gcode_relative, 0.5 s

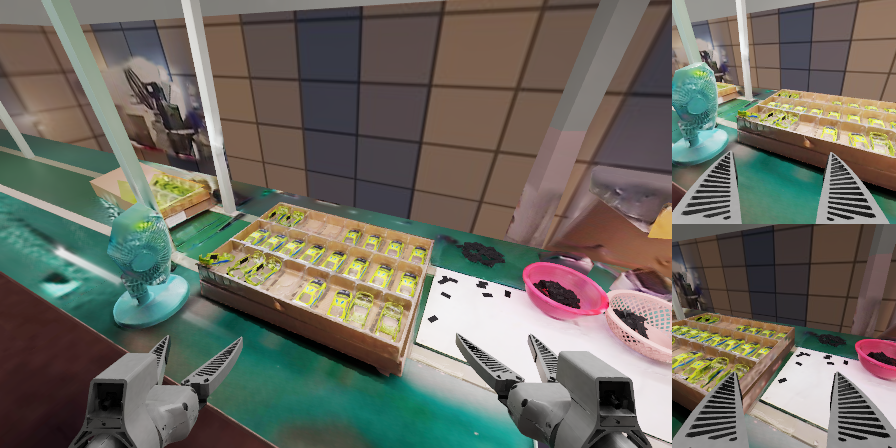R 342 -261 226, 93 -1 -36, -2 -100 -1, 119. L 341 266 223, 93 1 -38, -1 -100 -4, 119. Base. Camera 49 24 670, 84 0 -55, 0 -100 -1

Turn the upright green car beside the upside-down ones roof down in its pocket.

M100 (base) 24.6 -6.5 1.8
